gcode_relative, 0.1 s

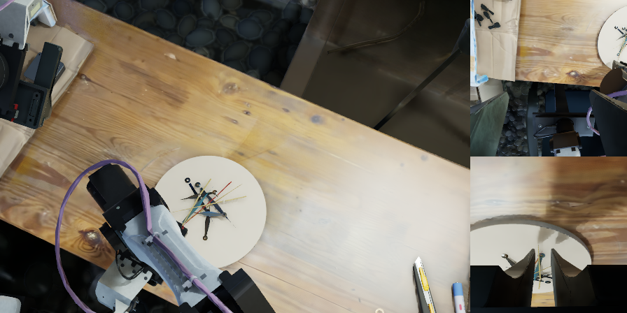R 225 77 32, 0 -1 -100, 15 99 -1, 17. L 271 279 327, 49 2 -87, 2 -100 -1, 87. Camera 20 -113 1111, 33 12 -94, 35 -94 0

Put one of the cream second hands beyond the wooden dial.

T1 G91 G1 X0.1 Y-0.5 Z-1.6 A0.0 B0.0 C0.0 S15.8
